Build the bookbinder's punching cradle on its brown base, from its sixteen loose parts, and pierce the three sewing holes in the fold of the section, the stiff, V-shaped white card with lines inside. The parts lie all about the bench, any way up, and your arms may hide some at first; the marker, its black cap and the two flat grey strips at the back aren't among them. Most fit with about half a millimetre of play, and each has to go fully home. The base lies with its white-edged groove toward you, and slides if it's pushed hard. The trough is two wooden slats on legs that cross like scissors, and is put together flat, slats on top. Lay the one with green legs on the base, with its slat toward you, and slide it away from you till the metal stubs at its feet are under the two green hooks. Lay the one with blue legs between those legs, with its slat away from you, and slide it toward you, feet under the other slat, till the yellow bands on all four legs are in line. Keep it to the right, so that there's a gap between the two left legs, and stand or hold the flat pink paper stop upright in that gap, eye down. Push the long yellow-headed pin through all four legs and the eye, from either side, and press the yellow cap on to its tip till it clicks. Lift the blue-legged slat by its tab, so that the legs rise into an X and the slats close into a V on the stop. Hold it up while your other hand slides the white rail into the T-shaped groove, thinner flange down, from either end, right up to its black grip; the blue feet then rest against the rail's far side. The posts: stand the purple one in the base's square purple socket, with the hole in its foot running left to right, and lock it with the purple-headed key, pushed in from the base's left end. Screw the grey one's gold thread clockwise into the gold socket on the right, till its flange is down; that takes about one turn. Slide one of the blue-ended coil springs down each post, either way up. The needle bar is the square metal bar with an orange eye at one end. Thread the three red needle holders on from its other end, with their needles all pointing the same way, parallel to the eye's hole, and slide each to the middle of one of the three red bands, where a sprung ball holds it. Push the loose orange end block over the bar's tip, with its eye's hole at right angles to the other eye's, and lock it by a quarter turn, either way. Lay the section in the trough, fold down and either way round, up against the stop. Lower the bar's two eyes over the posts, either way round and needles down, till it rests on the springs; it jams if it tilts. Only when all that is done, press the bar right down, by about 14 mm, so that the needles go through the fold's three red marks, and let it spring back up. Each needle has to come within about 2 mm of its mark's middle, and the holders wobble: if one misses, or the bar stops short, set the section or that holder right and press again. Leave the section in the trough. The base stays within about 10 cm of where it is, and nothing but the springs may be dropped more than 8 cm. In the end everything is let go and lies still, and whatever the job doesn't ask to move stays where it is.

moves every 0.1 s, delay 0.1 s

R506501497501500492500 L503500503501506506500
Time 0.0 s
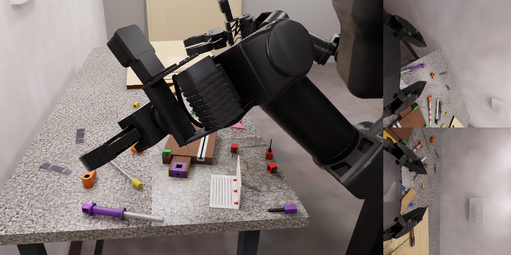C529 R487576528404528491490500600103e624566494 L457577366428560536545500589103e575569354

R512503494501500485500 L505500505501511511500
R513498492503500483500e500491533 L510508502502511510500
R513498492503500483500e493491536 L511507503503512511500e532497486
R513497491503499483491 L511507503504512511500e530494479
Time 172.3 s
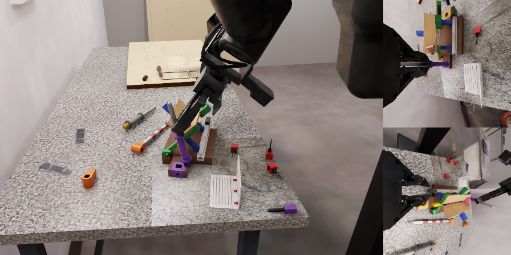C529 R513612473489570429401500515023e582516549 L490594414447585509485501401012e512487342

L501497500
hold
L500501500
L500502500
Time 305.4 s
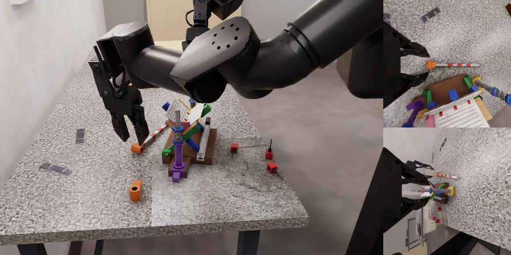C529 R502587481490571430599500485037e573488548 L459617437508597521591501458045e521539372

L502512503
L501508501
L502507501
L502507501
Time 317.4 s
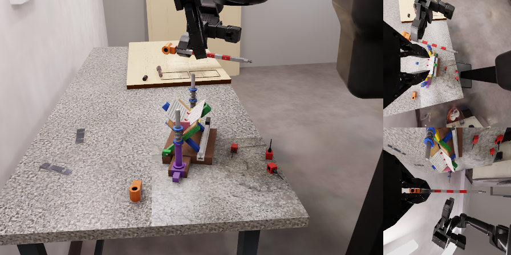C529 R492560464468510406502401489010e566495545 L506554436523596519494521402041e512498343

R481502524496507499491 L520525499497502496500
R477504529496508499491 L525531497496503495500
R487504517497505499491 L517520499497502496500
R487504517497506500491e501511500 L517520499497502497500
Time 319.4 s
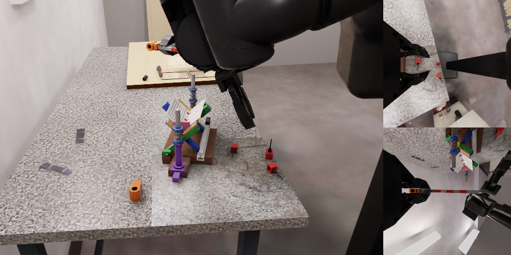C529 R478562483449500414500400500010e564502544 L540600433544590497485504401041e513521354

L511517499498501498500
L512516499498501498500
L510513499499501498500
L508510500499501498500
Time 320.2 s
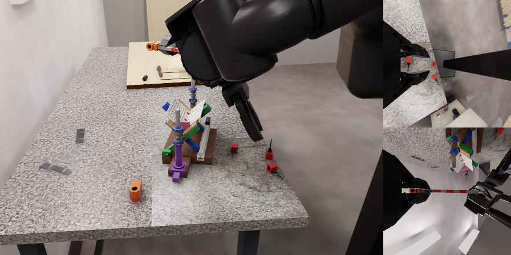C529 R477562483449500414500400500010e564502544 L545609433548588493484501401041e514526357

L506507500e504510503
L504505501
L503502500
hold
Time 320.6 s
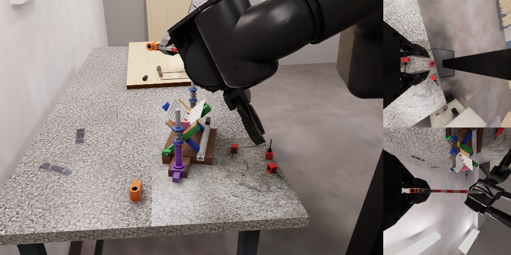C529 R477562483449500414500400500010e564502544 L547611432549587492483500401041e515528358

hold
hold
L506509500500499500490
L511517500500498500490
L511513498499499499493
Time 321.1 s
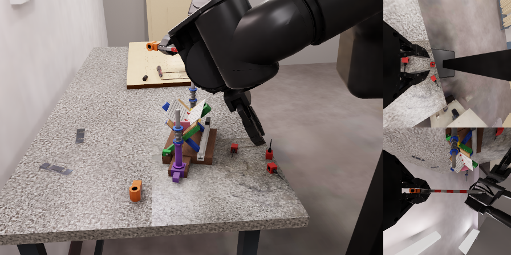C529 R477562483449500414500400500010e564502544 L548613433549587493484501401037e516529358

L510511498499499499500
L508512499
L508512498500498500500
L506510499
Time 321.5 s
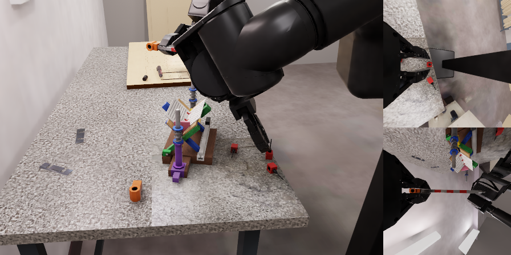C529 R477562483449500414500400500010e564502544 L551618432549587493486500401033e517532358

L504506498
L504505499
L504506499
L504507499
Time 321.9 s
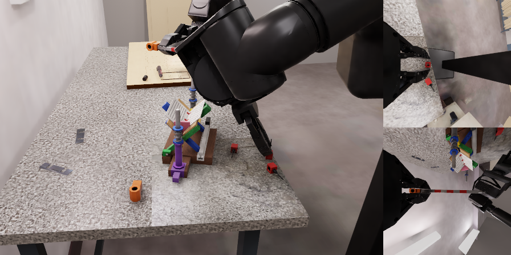C529 R477562483449500414500400500010e564502544 L553621432549587494487501401033e518533358

L504507499
L504507499
L503504499
L501502500
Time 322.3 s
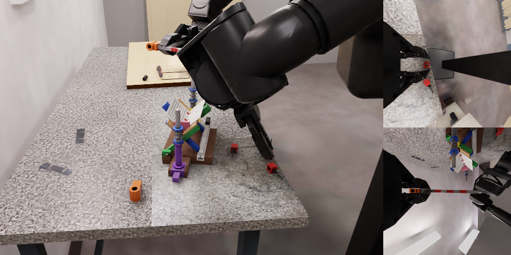C529 R477562483449500414500400500010e564502544 L554623432549587494487501401033e519534358

L500501500500500500467
L500501500500500500467
L500501500500500500477
L500501500500500500481
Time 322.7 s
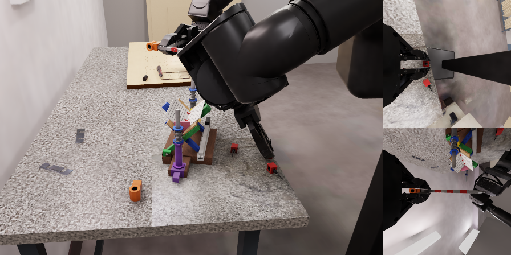C529 R477562483449500414500400500010e564502544 L554623432549587494487501401020e519534358

L500500500500500500481
L500500500500500500481
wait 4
L500489500
L500478500
L495464504500497498490
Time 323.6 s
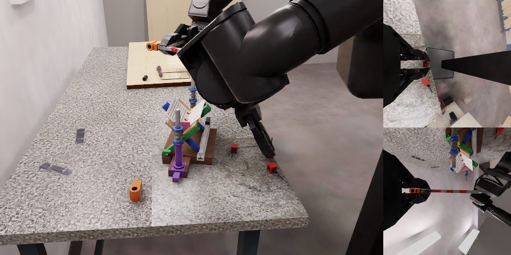C529 R477562483449500414500400500010e564502544 L555621432550587494487500401020e518534357

L490456506499495496490
L487462507498491492490
L489470507497487489490
L489477505495486488490
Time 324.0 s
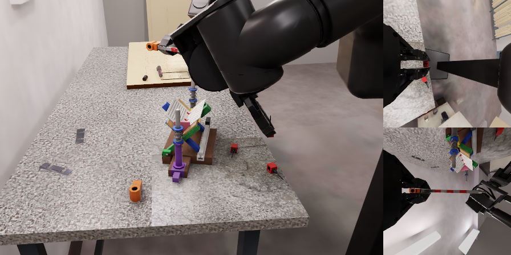C529 R477562483449500414500400500010e564502544 L553605434559581497496499400020e517529355

L490478506495487488490e503504494
L491479507495486488490e504505494
L493480507496486487490
L492481505496486487490
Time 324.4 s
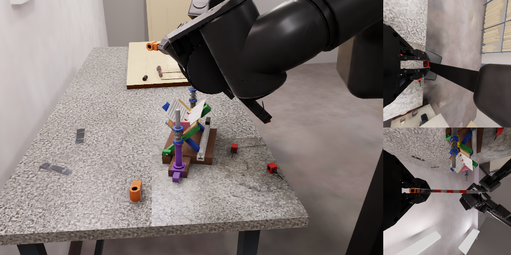C529 R477562483449500414500400500010e564502544 L549596437573569504515490402020e517530352

L491482505495486488490
L491483505495486488490
L492483506496486487490
L492484506496486487490
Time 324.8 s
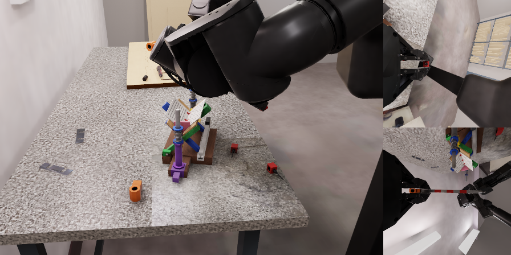C529 R477562483449500414500400500010e564502544 L547588439582555516531480407020e518530350

L492484505495487487490
L491484506495487487490
L491484506496486488490
L492485506496486488490
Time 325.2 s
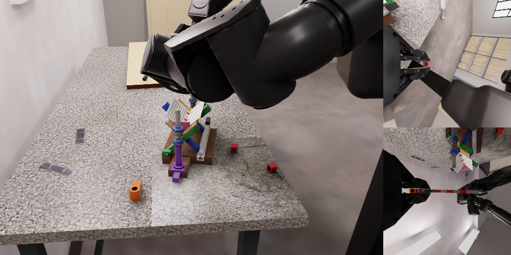C529 R477562483449500414500400500010e564502544 L544581442587540529544466417020e519531347

L493485505495487487490
L493486505495487487490
L492486505496486487490
L493487505496487487490
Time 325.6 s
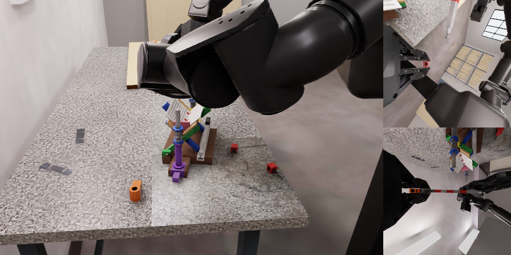C529 R477562483449500414500400500010e564502544 L540575445586526545551452429020e521531343

L493487505496487487490
L493487505496487488490
L493488504495487488490
L494488504495487487490
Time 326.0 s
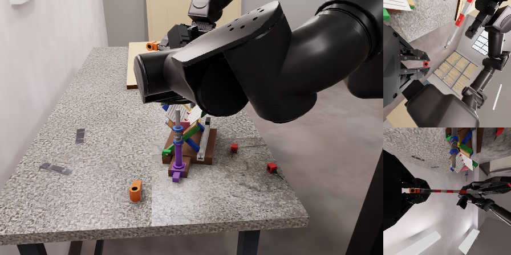C529 R477562483449500414500400500010e564502544 L537569448579514560554438443020e524532338

L494488504496487487490
L493490504496487487490
L493490505496487487490
L494491504496487487490e515508486
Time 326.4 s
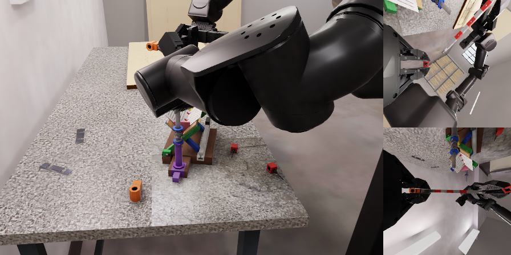C529 R477562483449500414500400500010e564502544 L534564450567504574550424458020e527532333

L495491504496487487490e516508486
L495492504496487486490
L495493503496487487490
L494494503496487487490
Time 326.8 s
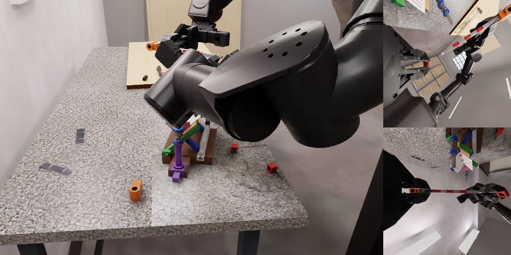C529 R477562483449500414500400500010e564502544 L531561453552498586542413473020e532534328

L495494504496487487490
L495495504495487487490
L495495503496487487490
L495497503496487487490
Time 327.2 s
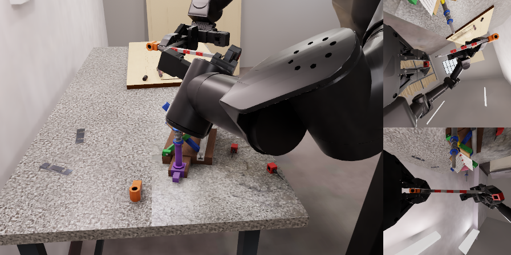C529 R477562483449500414500400500010e564502544 L528558455533496594528405486020e538535322

L496498503496487487490
L497499503496487487490
L497501503496487487490
L500504502497492490490
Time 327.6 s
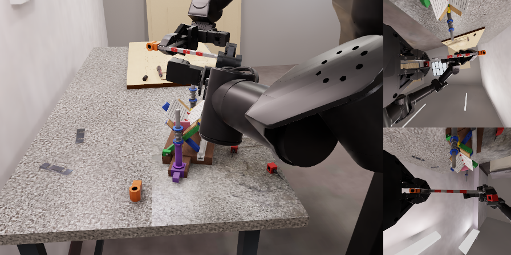C529 R477562483449500414500400500010e564502544 L524558457513498599512401496020e544535317

L502506501499496494490
L499507502499496496490e509507500
L500507502499496496490e509507500
L500504502500496495490
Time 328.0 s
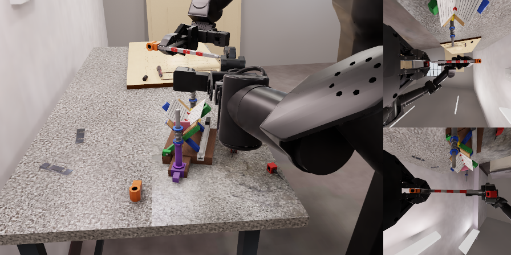C529 R477562483449500414500400500010e564502544 L524561458505500600504400500020e548537316

L500504502499497496490
hold
hold
hold
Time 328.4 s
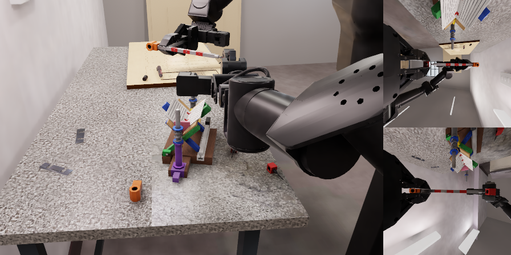C529 R477562483449500414500400500010e564502544 L523562458501501600500400501020e549538316

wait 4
L499500500
L497500501500501501490
L496500502
L494500502
L495500502
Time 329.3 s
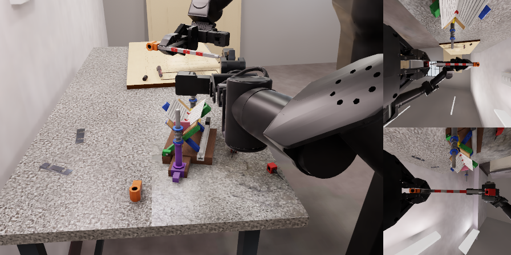C529 R477562483449500414500400500010e564502544 L523562459502501600500400501020e548538316

L494500502
L493500503
L492500503
L494499502
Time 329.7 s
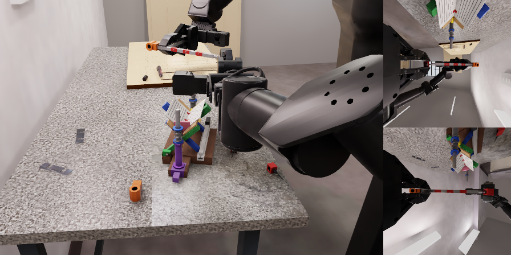C529 R477562483449500414500400500010e564502544 L521562460502501600500400501020e547539317

L495499501
L497499500
L497499500
L497500500
L498500500
L498500499
L498499499
L498500499
L498500499
L498500500
L498500500
L498499499
L498499499
L496500500
L495500501
L493499502
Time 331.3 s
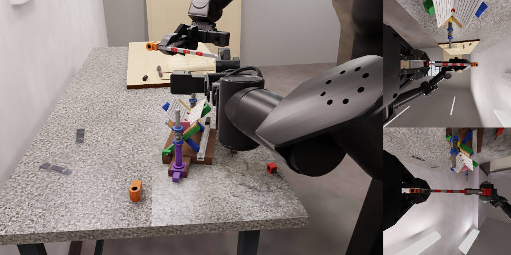C529 R477562483449500414500400500010e564502544 L520562460502501600500400501020e547539318

L493499502
L491499503
L490500504
L488500505
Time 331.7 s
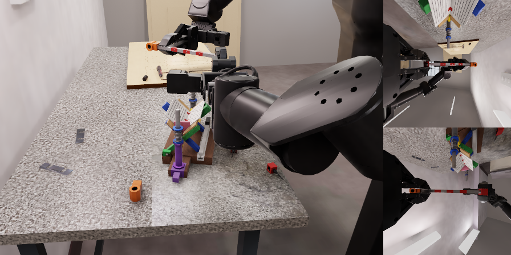C529 R477562483449500414500400500010e564502544 L518562462502501600500400501020e545540320

L488499505
L485499506
L483499508
L480499510
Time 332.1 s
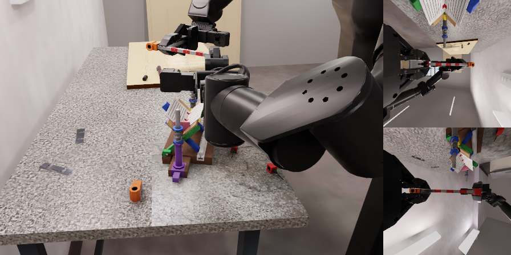C529 R477562483449500414500400500010e564502544 L514562464502501600500400501020e543541323

L478499511
L477499511
L477499512
L476499512
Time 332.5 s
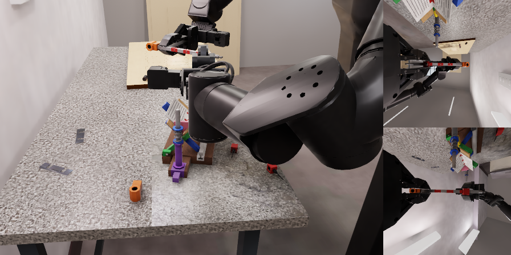C529 R477562483449500414500400500010e564502544 L506562469502501600500400501020e538542329

L477499512
L477499512
L477499512
L478499511e492503518
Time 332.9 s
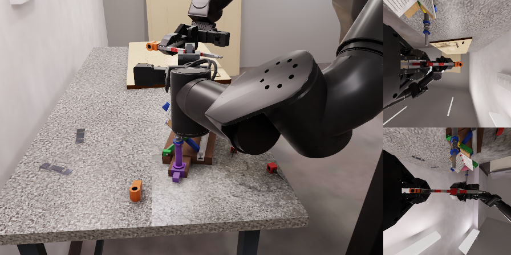C529 R477562483449500414500400500010e564502544 L497562473502501600500400501020e534543336

L481499510e493503516
L484499508
L491499504
L493499503
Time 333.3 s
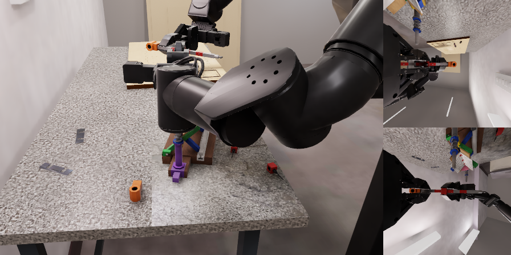C529 R477562483449500414500400500010e564502544 L491562477502501600500400501020e531544342

L493499503
L492499503
L492499503
L492499503
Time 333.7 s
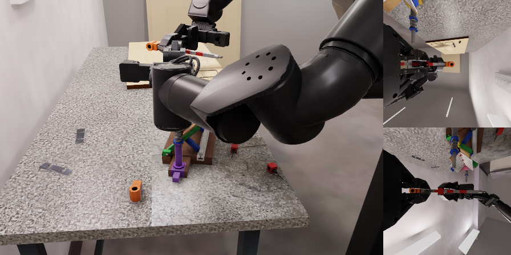C529 R477562483449500414500400500010e564502544 L489562478502501600500400501020e529543344

L492499504
L493499503
L496499501
hold
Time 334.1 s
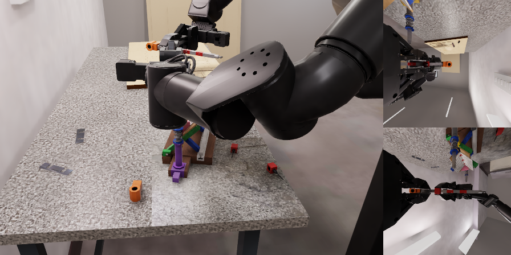C529 R477562483449500414500400500010e564502544 L487562480502501600500400501020e528543346

hold
hold
hold
hold
hold
L500500499
L501500499
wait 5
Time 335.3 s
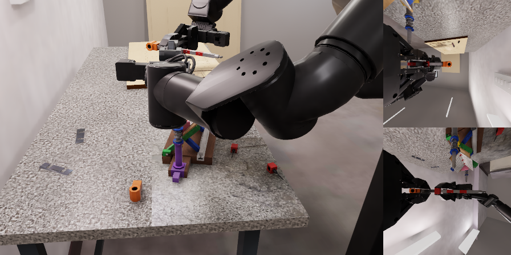C529 R477562483449500414500400500010e564502544 L487562480502501600500400501020e528543346

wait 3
L500500499500500500514
L500500499500500500510
L500500500500500500508
hold
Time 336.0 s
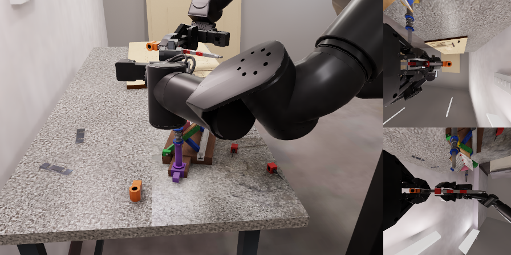C529 R477562483449500414500400500010e564502544 L487562479502501600500400501027e528543345

hold
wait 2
L501501491
L500501483
L499501477
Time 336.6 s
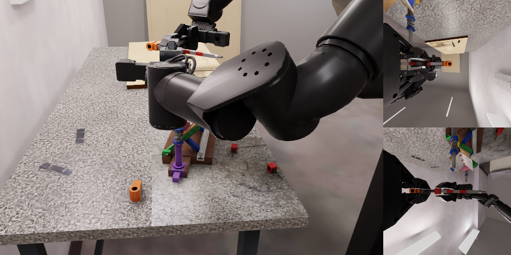C529 R477562483449500414500400500010e564502544 L487561477502501600501400501028e529542344

L499500477
L501498471
L503497465
L502497464
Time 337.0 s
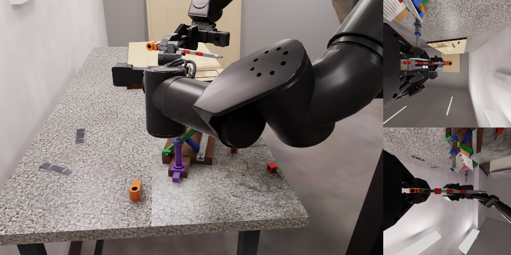C529 R477562483449500414500400500010e564502544 L487561467502501600501400501028e531540336

L506494465
L509491466498499500500e517491471
L511490465497500500500e518489470
L507494477
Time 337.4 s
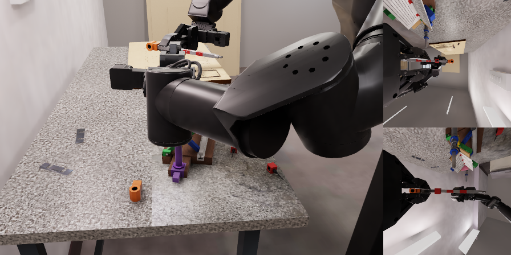C529 R477562483449500414500400500010e565502544 L490557454502502600501400502028e536536325

R495486497503500501491 L509497478493500502500
R490473494506500502491 L517496475487500504500
R489465494505501503491 L514494474488499504500
R485469489507501505491 L514499477488500504505
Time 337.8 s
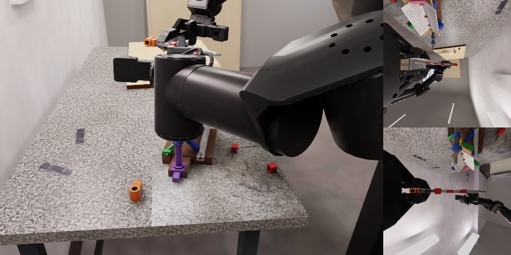C529 R475557482449505414500400494010e566499545 L495555444501514599504401514028e541529315

R481471485511501506491 L516505478485500504505
R485475486508500505491 L511502484489500503500
R484480486508500505491 L512503485488500504500
R479490483513501505491 L515508484483499505500
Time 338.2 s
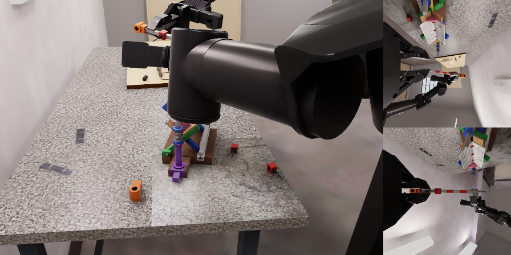C529 R469549477447514416506402480010e568492546 L500557437500532595508405531032e546521308

R478497479513501506491e493497496 L518508484482500506505
R481508480512501506491e490503494 L519509486482500505505
R492511488506500503491 L518511489482500505506
R500503492 L519511492482501505500
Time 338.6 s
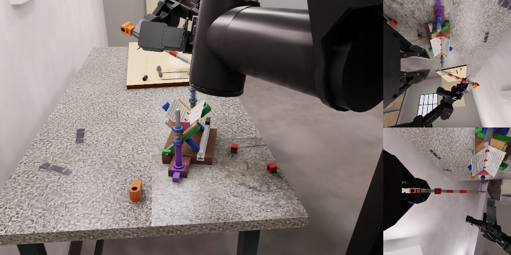C529 R461550471444525421512408462010e565491545 L507562430496556583514418556036e549515304

R500499498 L519513495482501505505
L519514497483501505500
L521516501483501505505
L521518502483501505500
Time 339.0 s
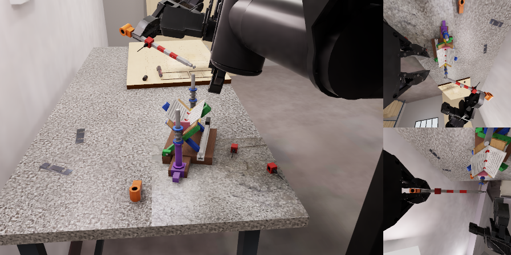C529 R461551471444525421512408462010e565491544 L514569427491576564519438576041e547516305

L523518506484501505500
L521520507483501505500e482537530
L524523511483502504500e480541539
L525526513484502503500
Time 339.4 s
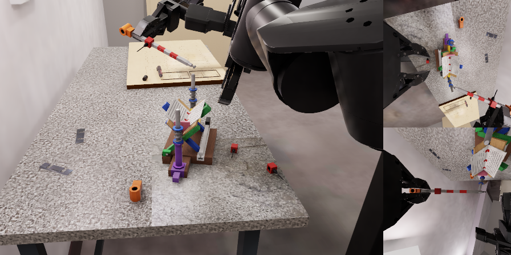C529 R461551470444525421512408462010e564491544 L520578426483590541522463590044e540527315

L525528515484502503500
L522529516485501503500
L516520513490501501500
L505520507489502505500e454465542
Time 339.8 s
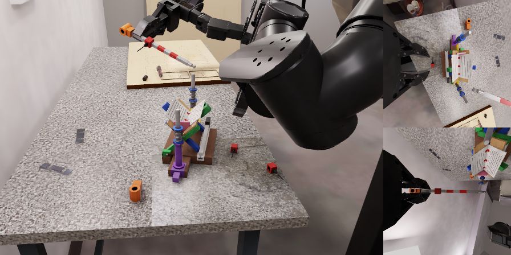C529 R461551470444525421512408462010e564491544 L530589431481596521523484596044e530535333

L504525510489501506500
L507527512489503505500
L502515508493503503500
L499513506497501502500e488486525
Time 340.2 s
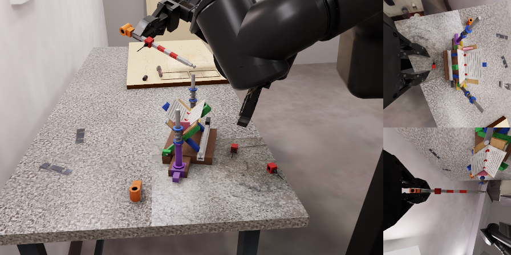C529 R461551470444525421512408462010e564491544 L533599435477597508525498597044e516526351

L498516505e491488520
L499516504
L498513504
L499511503
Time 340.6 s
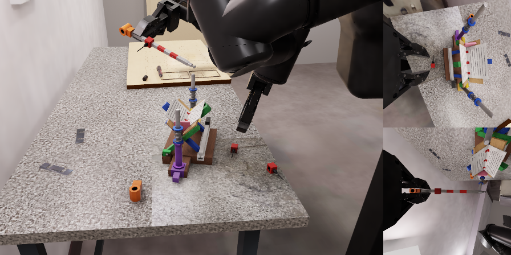C529 R461551470444525421512408462010e564491544 L533605437475597506525500597044e513523358

L501509502e494488515
L501508502e492484518
L497505502
L497506502
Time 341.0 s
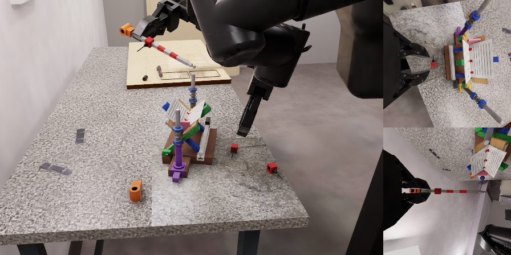C529 R461551470444525421512408462010e564491544 L534608438476597506524500597044e512521363

L498507502
L499505501e497491511
L500503500e496490510
L497499500
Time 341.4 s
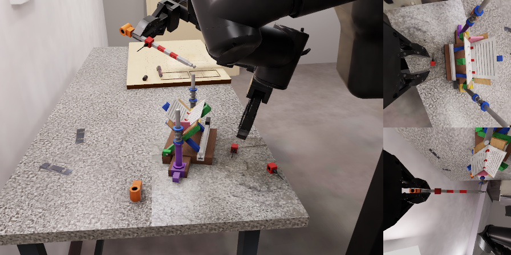C529 R461551470444525421512408462010e564491544 L534611439476597506524500597044e511520365

hold
hold
hold
L498509500499501500487
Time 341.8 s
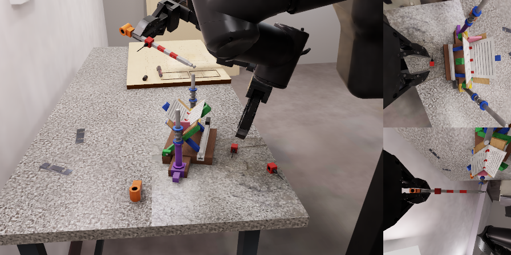C529 R461551470444525421512408462010e564491544 L533610439475597506524500597044e511519367

L497516501500501500487
L496517500500500500491
L497515499
L498512500
